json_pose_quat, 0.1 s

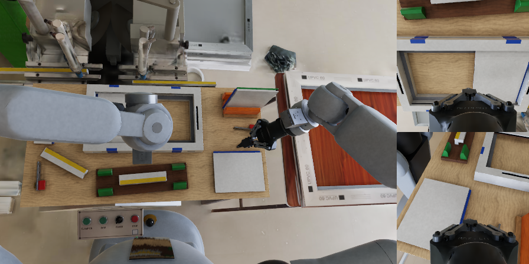R 347 -252 215, -16 52 -84, 96 30 0, 0. L 415 35 263, 37 2 -93, -5 100 0, 0. Camera 142 9 1068, 27 -15 -95, 0 -99 16
{"right": {"position": [0.347, -0.252, 0.215], "rotation": [0.230, -0.569, -0.771, -0.169], "gripper": 0.000}, "left": {"position": [0.415, 0.035, 0.263], "rotation": [0.190, -0.024, 0.981, 0.007], "gripper": 0.000}}

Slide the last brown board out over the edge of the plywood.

{"right": {"position": [0.335, -0.253, 0.213], "rotation": [0.230, -0.569, -0.772, -0.168]}, "left": {"rotation": [0.190, -0.025, 0.981, 0.007]}}
